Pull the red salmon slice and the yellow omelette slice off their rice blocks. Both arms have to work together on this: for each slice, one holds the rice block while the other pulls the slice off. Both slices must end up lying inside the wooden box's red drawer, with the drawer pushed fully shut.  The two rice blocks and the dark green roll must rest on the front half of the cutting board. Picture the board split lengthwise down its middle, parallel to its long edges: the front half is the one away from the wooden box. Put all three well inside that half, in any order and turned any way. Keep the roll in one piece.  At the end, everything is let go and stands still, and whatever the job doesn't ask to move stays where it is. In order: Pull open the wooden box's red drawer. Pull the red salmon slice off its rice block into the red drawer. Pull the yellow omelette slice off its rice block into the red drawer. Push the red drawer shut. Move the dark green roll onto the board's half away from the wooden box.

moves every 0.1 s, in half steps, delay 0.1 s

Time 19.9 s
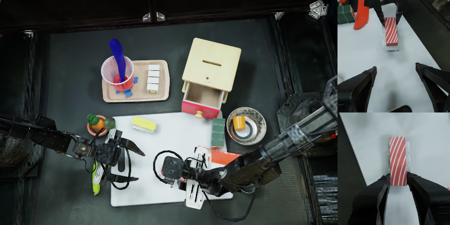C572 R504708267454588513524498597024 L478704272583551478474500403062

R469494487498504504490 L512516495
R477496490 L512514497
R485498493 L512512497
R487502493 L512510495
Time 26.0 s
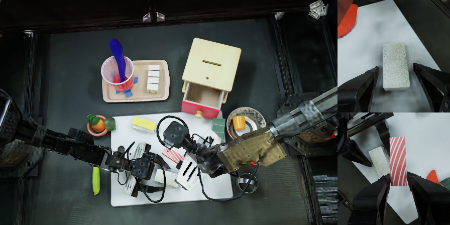C572 R507693276462592511559514579024 L496717265582553477474500404055

R518480544478540496490 L477480508500500498500
R516480544476538496490 L459460512498500496500
R517480540478534496490 L441450511497498492506
R513482535482532496490 L431450508497496490506
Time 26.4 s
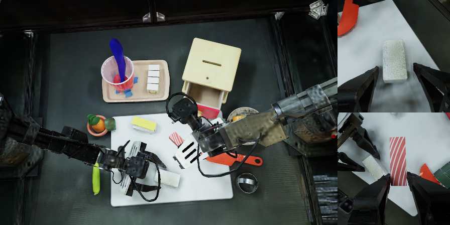C572 R510690284467594507577522561024 L491714266582552477474500404056

R513486529484528497490 L429458504497494490500
R512486527484526497490 L424470491499492490500
R511486529484526497490 L421482485499488490500
R511486529486526497490 L421488481497488490500
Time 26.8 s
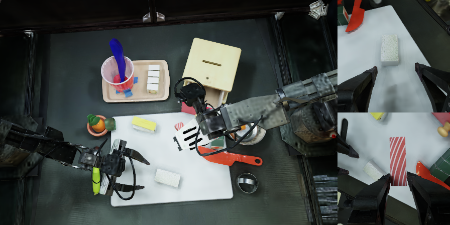C572 R512687290470595504586525544024 L479707265586547480477500403060

R511486529486526497490 L421492483497486490500
R513486529484526497490 L419494487497484492500
R512488527484524497490 L423496487499484492500
R511486533482530496490 L429498490499486494500
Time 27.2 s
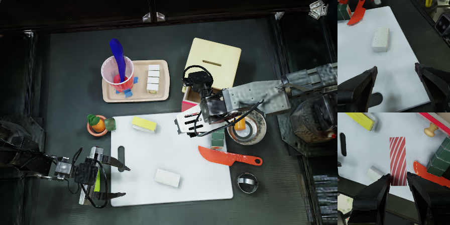C572 R514685295473596500593526527024 L466705261590541486485500401060

R515484537480534496490 L434500492501486494500
R516482544478538496490 L440500495501488494500
R516482546478540494490 L444500497501490494500
R518486546476540494490 L464504503502494498500
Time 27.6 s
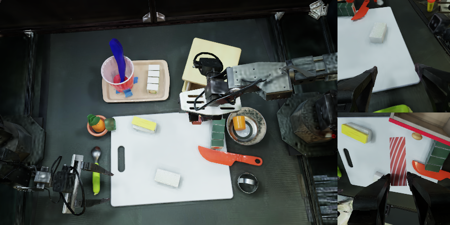C572 R516682302475597495597526504024 L456704258593536492492499400060

R516486544478536496490 L481506508
R509490531484524497490 L495506514
R508494525488518497490 L495506512
R508496521490516497490 L495506512
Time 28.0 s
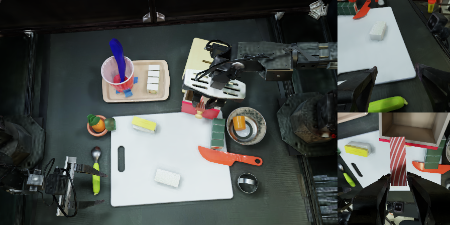C572 R519680310476596489596522482024 L453704257593536493493498400060

R506496523490514499490 L495506512
R506500521494508499490 L497506510
R505506514 L497506510
R505506512 L497506510
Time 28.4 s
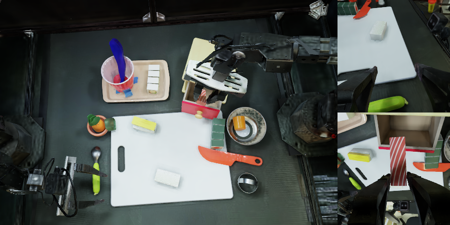C572 R520680314476596487594520474024 L453704257593536493494499400060

R503508512498500500490 L497506510
R503508512 L497506510
R503508512 L497506510
R501506506 L497504508
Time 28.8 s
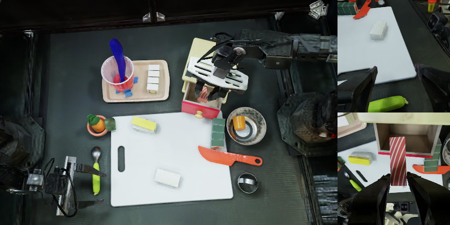C572 R521681316476596487594520473024 L453704257593536493493499400060

L497504508
L497504508
L497504508
L497504508
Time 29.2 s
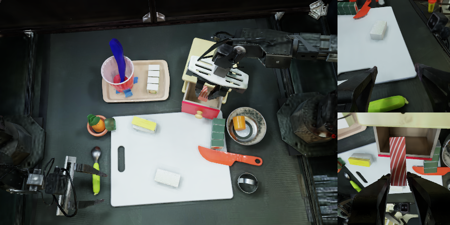C572 R521681317476596487594520473024 L453704257593536493493499400060

L499504506
L499504506
L499504506
L499504506
L499504506
L500504504
L500502504
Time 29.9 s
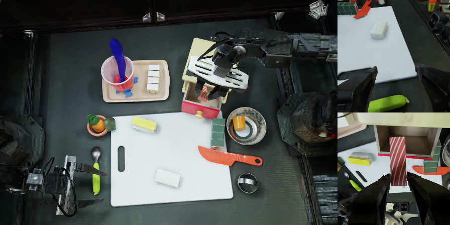C572 R521681317475596487594520473024 L452704258593536494493499400060

hold
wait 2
R500522502498500500490
R500540504
R499550514
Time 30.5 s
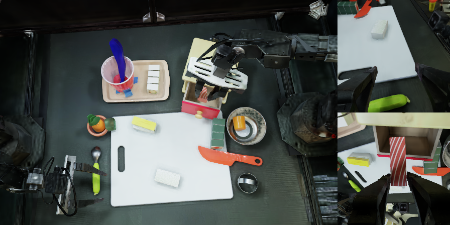C572 R521684317476596486594520474024 L452704258593536494493500400060

R498548520502502500490
R501546528506502499490
R503542532510502497490
R501540530512502497490
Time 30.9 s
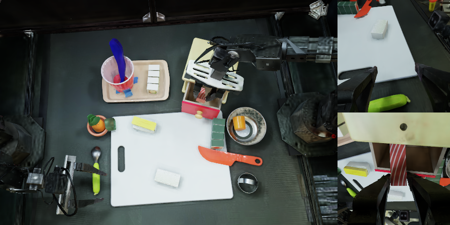C572 R521692320476596488594520473024 L452705258593536494493500400060

R501542528512504497490
R498542518514504497490
R497540510514504495490
R496540500514502495490
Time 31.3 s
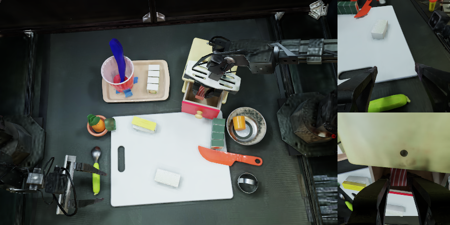C572 R521699325478597496594520473024 L452705258593536494494500400060

R494540495514502495490
R494540495514502497490
R494540497514500495490
R496526498510500497514
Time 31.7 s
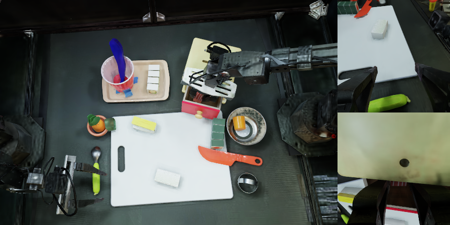C572 R520706325481598504594520472024 L452705258593536494494500400060

R500512498506498499512
R502504500504500500509
R504502500
hold
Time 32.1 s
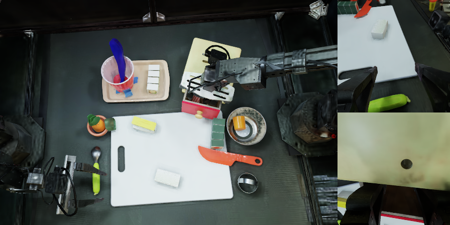C572 R519708325481598508594520473034 L452705258593536494494500400060

hold
R508466497
R515434493
R511398487502492502500
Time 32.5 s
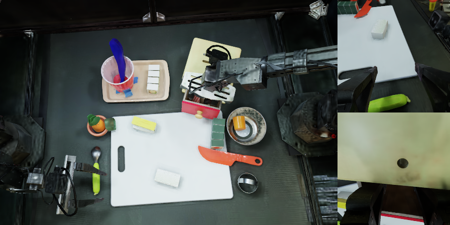C572 R521707325483598508594519473034 L452705258593536494494500400060

R500378482506486505500
R480406478509474507500
R464440475514462505500
R454470476516456505500
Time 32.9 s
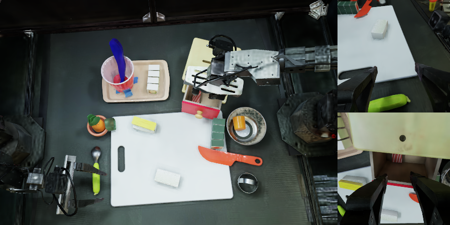C572 R521692322482598510597519483034 L452705258593536494494500400060

R450484477516456505500
R448494479516456505500
R446496479518456506500
R446496477518456506505
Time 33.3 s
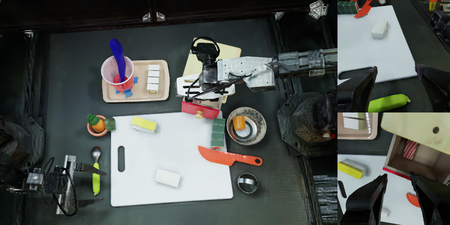C572 R515691319478597513597520511034 L452705258593536494494500400060

R446496477516456505505
R446496477516456505500
R446496479516456505500
R446494477516456505500
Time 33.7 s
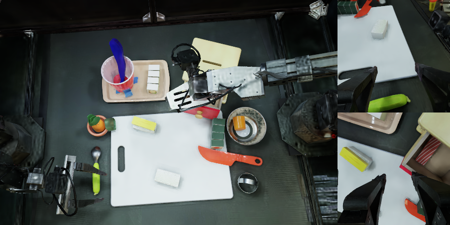C572 R507693316474595516590518539039 L452705258593536494494500400060

R444492477516456505500
R444492475515458507500
R444492475515456507500
R444492475515456507500
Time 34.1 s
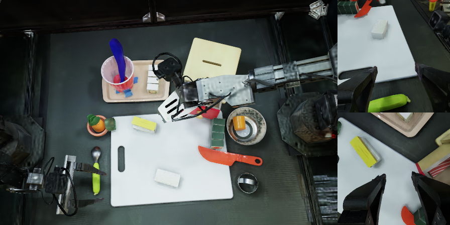C572 R500695313469594517577514562039 L452705258593536494494500400060

R444492475515456507500
R444492473515456507505
R444492473515456507505
R444496473515456507500
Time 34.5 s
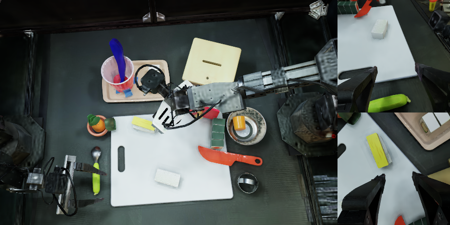C572 R492696310464592516557508582042 L452705258593536494494500400060

R444498471513458507500
R460494478509472507500
R468498481505480507500
R471502485505482507500
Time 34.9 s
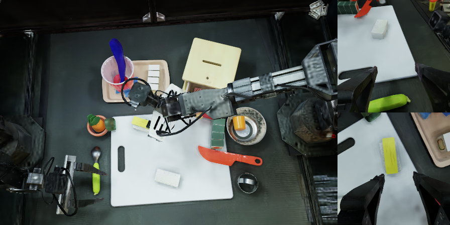C572 R486699307460590515538501592043 L452705258593536494494500400060

R471500485505484507500
R477498486503490506500
R481496488499494506500
R485498489499496506500
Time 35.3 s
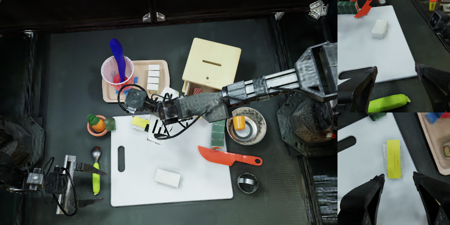C572 R484702306459590515531499595043 L452705258593536494494500400060

R487498491499498506500
R491502493
R493504491
R495500491
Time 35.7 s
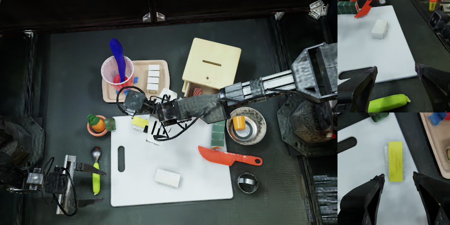C572 R483704306458589514530499595043 L452705258593536494494500400060

R497496492
R497492492
R497492492
R497492492
R497490492
R497492492
R497490492
R497490492
R497490492
R497490492
R497490492
R497490494
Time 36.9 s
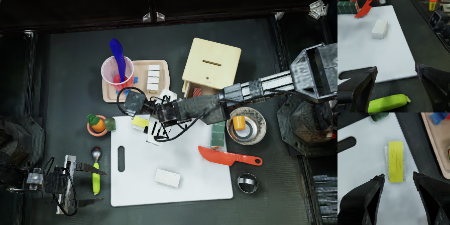C572 R483705306458589514530499595043 L452705258593536494494500400060

R496490496
R496492498
R498492498
R496492498
R498492500
R498492500
R498492500
R498492500
R498492500
R498492500
R498492500
R498492500
R498492500
R500494500
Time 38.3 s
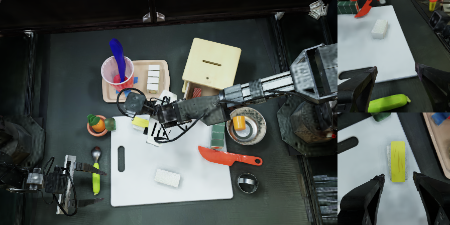C572 R483705305457589514530499595043 L452705258593536494494500400060

hold
hold
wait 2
R500512500
R500522500
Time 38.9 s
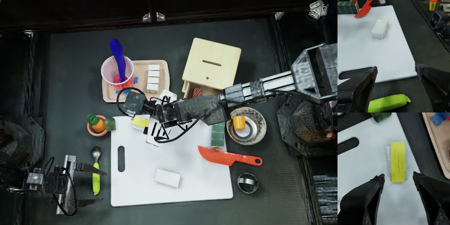C572 R482704305456589514530500595043 L452705258593536494494500400060

R502530502
R504528502
R506532503500502496495
R506536503500502496495
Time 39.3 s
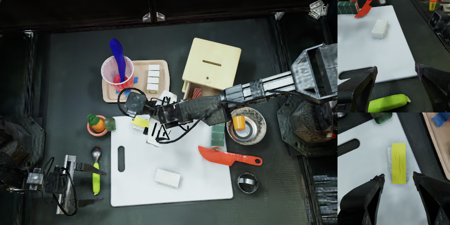C572 R482705305455588514530501595043 L452705258593536494494500400060

R506538503
R506540501
R506540501
R506536501
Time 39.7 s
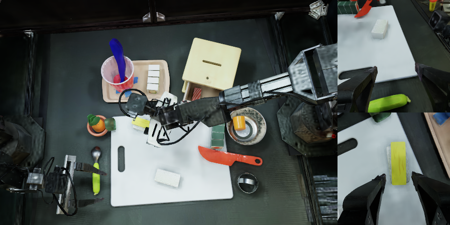C572 R482708305454588514531501595039 L452705258593536494494500400060

R506530501
R508524501
R508522501
R506522501
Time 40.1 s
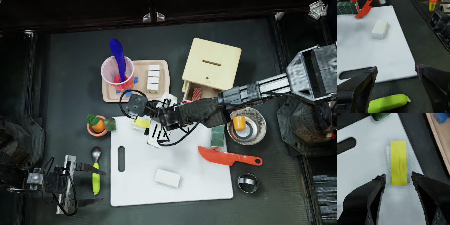C572 R482709305454588514531501595039 L452705258593536494494500400060

R506522501
R506522501
R506522501
R506522501
R504516500
R504508500
R502506500
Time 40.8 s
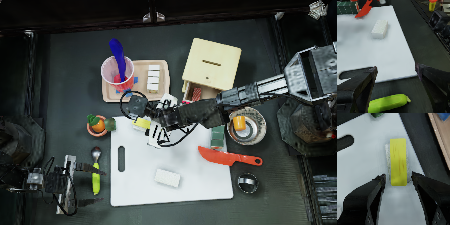C572 R483711305456589514531500595039 L452705258593536494494500400060

R502506500
R502506500
R502506500
R502506500
R502506500
R502506500
R502506500
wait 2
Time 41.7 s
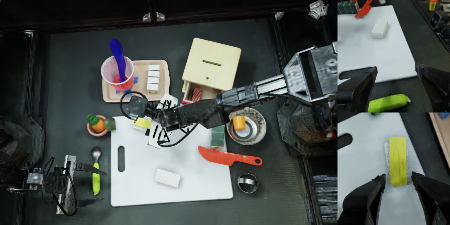C572 R483712305456589514531500595039 L452705258593536494494500400060

hold
hold
R500500500500500500469
R500500500500500500469
R500500500500500500482
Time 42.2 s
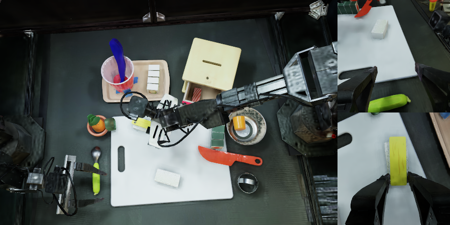C572 R483712305456589514531500595026 L452705258593536494494500400060

R500500500500500500485
R500500500500500500485
R500500500500500500485
R499472492
R497444486
R490442455500494502490
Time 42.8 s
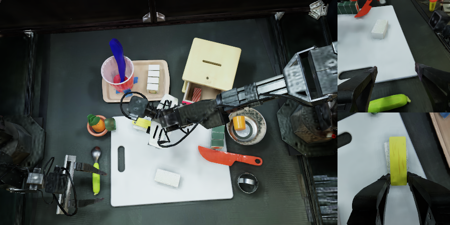C572 R484712305458590515531499595024 L452705258593536494494500400060

R478444432499490506490
R476454413499486506490
R481464438499492506490
R481474442497494506490 L500486502
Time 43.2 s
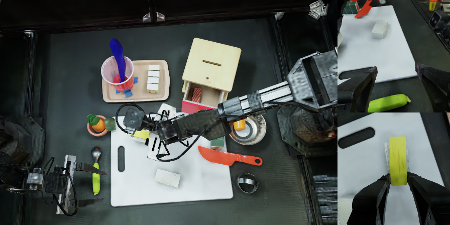C572 R483706294458590512526499597024 L452705258593536494494500400060

R479484438498494504490 L502470502500498502500
R477488426500490504490 L502460504498498504500
R481488438500492504490 L502470502
R483488438500492504490 L507492507497498510500
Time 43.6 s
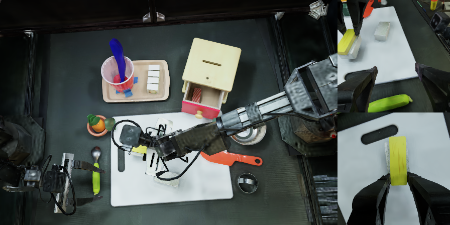C572 R481706283457590510521499598024 L452701260592538495494501400060

R480490436500492504490 L509512513499498516500
R478490430500492504490 L513518517498496518500
R483488440500492504490 L511512509497498514500
R484492452498494504490 L516510501497500510500
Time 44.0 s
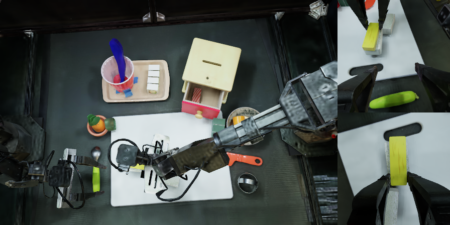C572 R480707272456590508516499599024 L452704263588547497496501400060

R483498464 L522510500497500506500
R483498468498498504490 L524512498500500504500
R485494469 L520510498500500504500
R486496479 L519506494
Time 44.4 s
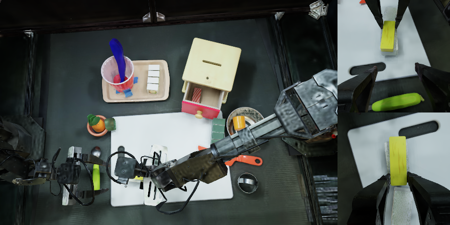C572 R479709266456590507514499599024 L454706265586551498497501400060

R489498489 L521504492
R488498495 L521504492
R488500497 L521504492
R490504497 L521502492
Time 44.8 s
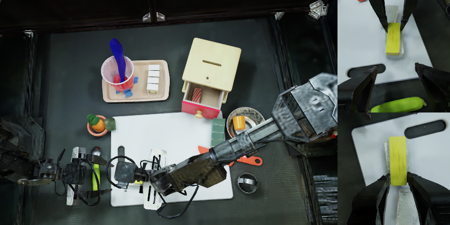C572 R478711264456589506513500599024 L457708265585552498497501400060

R492506497 L521500492
R494500497 L517496491
R496496498 L513494493
R498496500 L511492493
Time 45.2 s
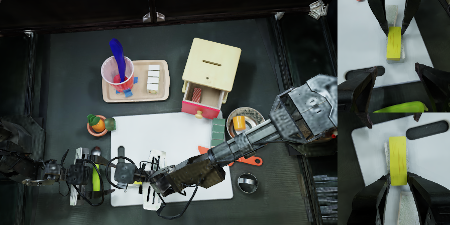C572 R477712264455589506513500599024 L458710264585553498497501400060

R496496500 L509492493
R498496500 L509492495
L509494495
R498496500 L509492495
R498496500 L509494495
R498496500 L509492493
R498496500 L509494493
R498496500 L507494493
R498496500 L507492493
R498496500 L507492493
R498496500 L509492493
R498496500 L507492493
R498496500 L507492493
R498496500 L507492493
L509492493
R498496500 L507492493
L507492493
L507492493
L507492493
L507492493
L507494495
L505496494
L502496496
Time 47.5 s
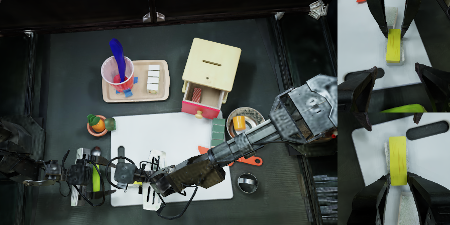C572 R477712264455589506513500599024 L459709264585552497497500400060

L502496496
hold
L514504497
L528512497
L538520499
L540520502500502500500
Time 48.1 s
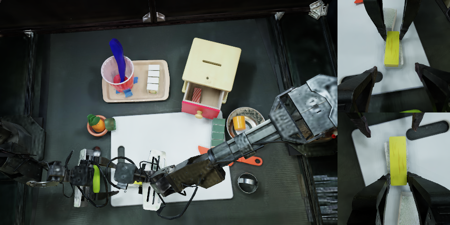C572 R477712264455589506513500599024 L462710263585552497497500400060

L540520502500504500496
L540518502
L540518502500502498495
L538518499
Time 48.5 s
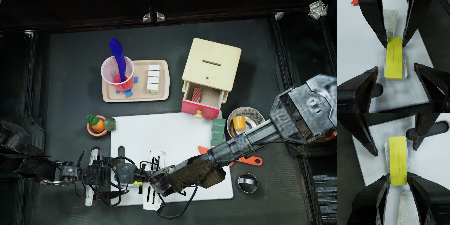C572 R477712264455589506513500599024 L469714264585552496495499400057

L526512500500502500460
L514506499500500500461
L506502501500500500474
L504500500500500500480
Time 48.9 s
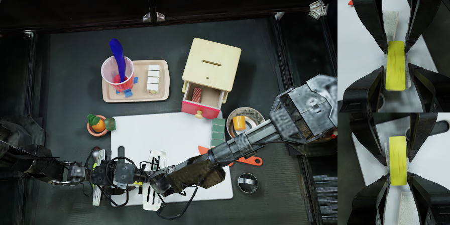C572 R477712264455589506513500599024 L472716264585552495495500400036

L504500500500500500480
L502500498500500500480
R500488502 L502502498
R500478502
R498466502 L504502498
R498458500 L502504500
R506432503
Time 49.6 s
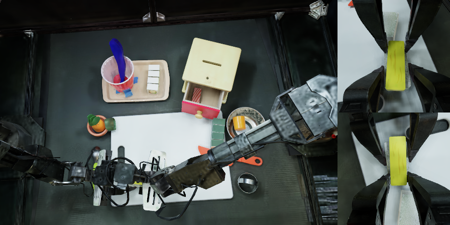C572 R478711264456590506513499599024 L473715264586551495495500400036

R518410504498502504490 L498506500
R516432503 L498506500
R525450514494516495490 L498504500
R536462525491528489490 L498504500
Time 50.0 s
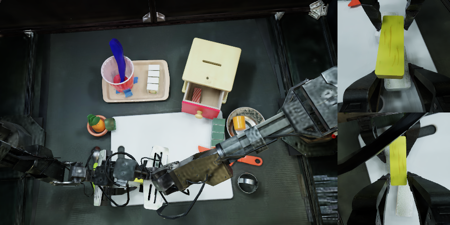C572 R480701265456590507516501599024 L473716264586551495495500400036

R539462536489538487490 L498504500500500502520
R538464542487540487490 L498504500500500502520
R536474547487542485490 L498504500500500500516
R534476549487542485490
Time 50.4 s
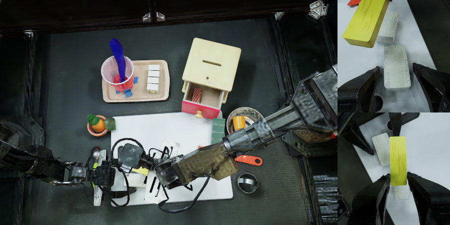C572 R486695269465593509536504593024 L473716264586551495495500400054

R536480547487542485490
R534478545487542487490
R534478545487540487490 L476482500500500498500
R534482545489538487490 L454460502500500496500
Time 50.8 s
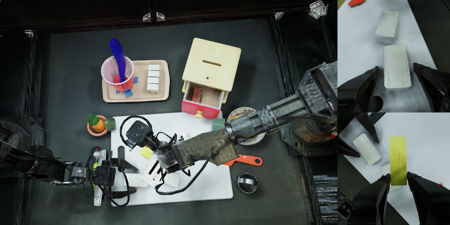C572 R492692276476597509558507581024 L473716264586551496495500400055

R525490534493528489490 L456462500
R524492528493524489490 L444466495501502492506
R526492526493524489490 L430470494501502490506
R527488531491528489490 L421466489499504486500
